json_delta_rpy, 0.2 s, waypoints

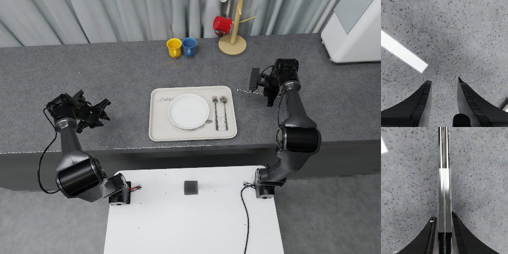R 340 -340 92, 25 -6 -97, 93 -26 26, 12. L 253 344 82, 25 -17 -95, 60 -75 29, 29. Camera -188 -5 840, 46 0 -89, -5 -100 -2

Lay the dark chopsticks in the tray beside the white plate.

{"right": {"position": {"x": -6.6, "y": 70.4, "z": -10.0}, "rotation": {"roll": -2.1, "pitch": 0.5, "yaw": 15.1}, "grip": 0.00}, "left": {"position": {"x": 0.6, "y": 0.3, "z": 0.8}, "rotation": {"roll": 0.1, "pitch": 0.0, "yaw": 0.0}, "grip": 0.30}}
